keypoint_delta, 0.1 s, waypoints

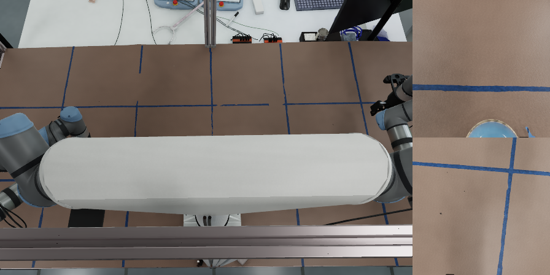R 776 1339 664, -7 100 -2, 99 7 10, 88. L -575 1480 493, 1 94 -34, -100 -1 -4, 62. Camera 1537, -1 92 38, 100 2 0

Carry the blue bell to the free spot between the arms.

R482502502539502504460496496 L599499545557500495475499506
